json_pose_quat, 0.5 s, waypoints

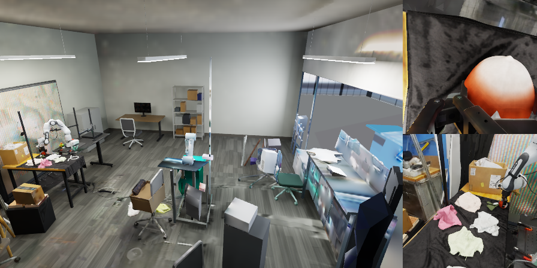R 383 -290 35, -1 -1 -100, -35 94 -1, 68. Camera 3613 3814 1968, -91 -23 -34, -24 97 0
{"arm": {"position": [0.383, -0.290, 0.035], "rotation": [0.005, 0.177, -0.984, 0.006], "gripper": 0.068}}

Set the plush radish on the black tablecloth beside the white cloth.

{"arm": {"position": [0.391, -0.293, 0.034], "rotation": [0.001, 0.183, -0.983, 0.002], "gripper": 0.028}}
